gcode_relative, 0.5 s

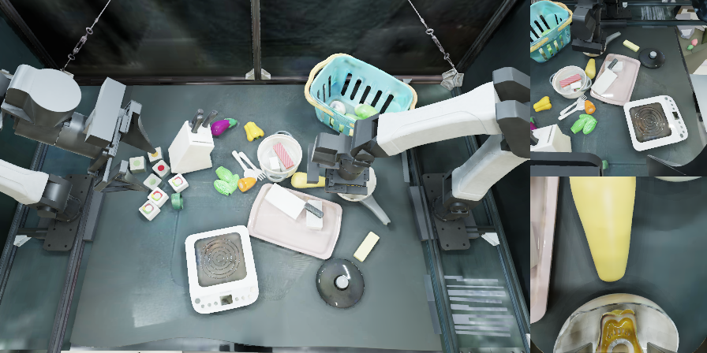R 80 -262 27, 16 -1 -99, 98 -8 16, 57. L -15 191 289, -3 -75 -66, -100 4 0, 73. Camera -283 -23 827, 42 0 -91, 0 -100 0

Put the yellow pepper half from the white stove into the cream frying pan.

T1 G91 G1 X-2.6 Y-0.1 Z59.5 A-0.4 B-0.1 C0.0 S59.8
